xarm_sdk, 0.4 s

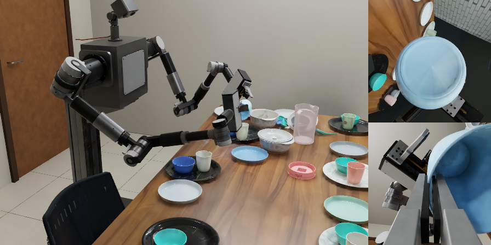R 615 -69 398, 4 100 -4, 17 -5 -98, 2. L 619 32 370, 54 -76 -35, 50 -4 87, 82. Camera 946 -1679 907, -32 88 -34, 94 34 0
right.set_servo_cartesian([614.9, -68.7, 397.9, -92.4, -9.9, -1.8])
right.set_gripper_position(17)
left.set_servo_cartesian([618.9, 31.7, 370.2, 112.0, 21.0, 43.6])
left.set_gripper_position(849)

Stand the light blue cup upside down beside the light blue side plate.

right.set_servo_cartesian([614.9, -68.7, 398.0, -92.6, -10.0, -1.8])
right.set_gripper_position(0)
left.set_servo_cartesian([618.4, 10.1, 368.8, 112.2, 20.9, 43.4])
